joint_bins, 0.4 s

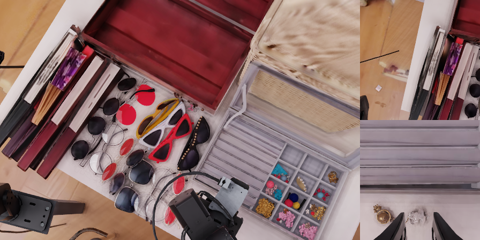R joints 48 69 38 -47 23 59, 177 -164 65, 43 -6 -90, -12 -99 1, 26. L joints 12 76 99 -83 7 11, 272 372 317, 51 5 -86, 10 -100 0, 98. Camera 139 -82 1093, 18 7 -98, 35 -94 0

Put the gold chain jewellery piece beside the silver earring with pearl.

80 110 121 137 122 77 70 128 128 128 128 128 128 255
